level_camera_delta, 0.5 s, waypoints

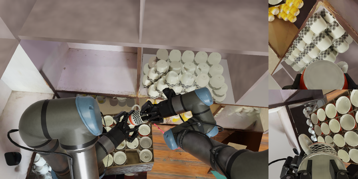R 29 859 366, -82 57 -3, 55 78 -30, 31. L 10 875 370, 66 18 73, -48 -65 59, 68. Camera 1027, 0 86 51, 100 0 0

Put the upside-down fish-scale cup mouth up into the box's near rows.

R500500500500500500529 L500500500500500500519
